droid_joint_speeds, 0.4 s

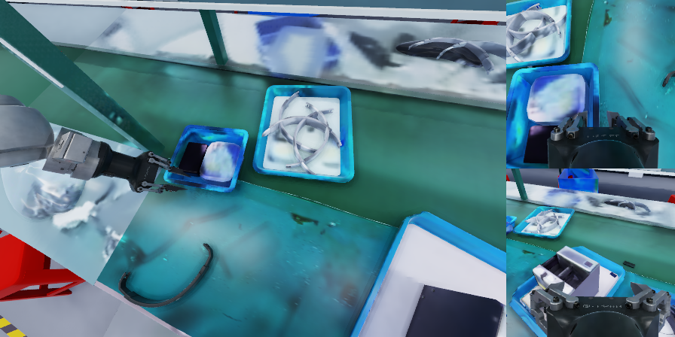R joints -144 48 111 121 55 -31 -48, 295 -471 273, 75 29 -59, 35 -94 -1, 102. L joints 130 34 -55 -89 -56 -2 35, 509 269 86, 22 -47 -85, -98 -14 -17, 32. Camera 434 -7 504, 35 26 -90, 34 -93 -14

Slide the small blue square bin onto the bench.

[0.00, 0.00, 0.00, 0.00, 0.00, 0.00, 0.00, 0.00, 0.14, 0.05, -0.02, 0.08, -0.01, -0.07, -0.06, 0.68]
